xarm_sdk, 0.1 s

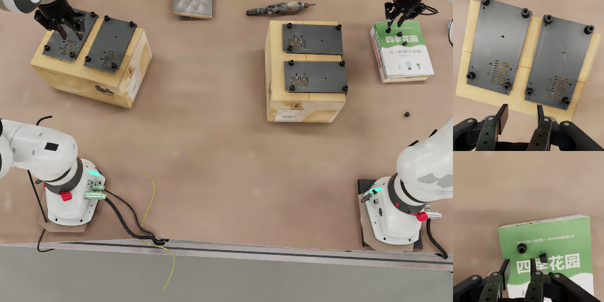R 633 -562 111, -3 -3 -100, 2 -100 2, 32. L 378 509 294, 0 0 -100, 2 -100 0, 44. Camera -278 22 1205, 33 1 -94, 5 -100 1
right.set_servo_cartesian([633.1, -562.1, 110.8, 178.6, 1.7, 0.9])
right.set_gripper_position(310)
left.set_servo_cartesian([378.0, 509.2, 293.9, -180.0, 0.2, 1.2])
left.set_gripper_position(430)

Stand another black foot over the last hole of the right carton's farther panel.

right.set_servo_cartesian([642.5, -562.9, 95.8, 179.9, 0.7, 1.3])
right.set_gripper_position(317)
left.set_servo_cartesian([377.9, 509.3, 293.9, -179.9, 0.2, 1.2])
left.set_gripper_position(424)
